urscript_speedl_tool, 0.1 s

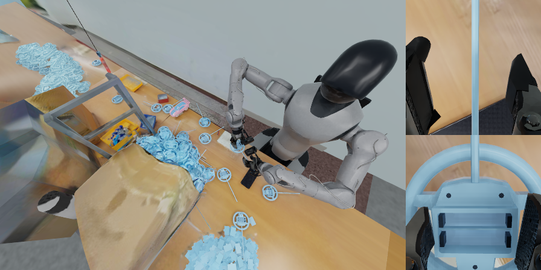R 249 967 481, 22 87 -45, -90 0 -44, 56. L 298 964 378, -32 71 63, 89 0 45, 45. Camera 1143, 0 86 51, 100 0 0

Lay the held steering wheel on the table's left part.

speedl(in_tool([0.000, 0.000, 0.000, 0.00, 0.00, 0.00]), a=5) # right
rq_move(221) # right
speedl(in_tool([0.000, 0.006, 0.023, -0.02, 0.05, 0.00]), a=5) # left
rq_move(158) # left
